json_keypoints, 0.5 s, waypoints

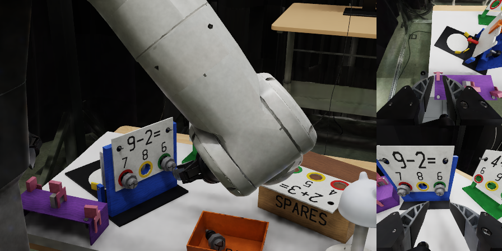R 394 -168 97, 40 76 -51, 88 -47 0, 45. L 264 149 125, 46 0 -89, 1 -100 1, 20. Camera -434 -465 611, 86 30 -42, 33 -94 0
{"right": {"points": [345.7, -258.3, 158.8, 365.5, -152.0, 97.3, 423.0, -183.0, 97.1]}, "left": {"points": [208.2, 149.1, 231.1, 264.1, 129.0, 124.9, 263.8, 169.0, 124.7]}}

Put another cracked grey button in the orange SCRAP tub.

{"right": {"points": [374.7, -209.2, 153.0, 393.5, -102.0, 92.7, 452.0, -132.8, 92.5]}, "left": {"points": [208.3, 149.3, 231.1, 264.1, 129.2, 124.9, 263.8, 169.4, 124.7]}}
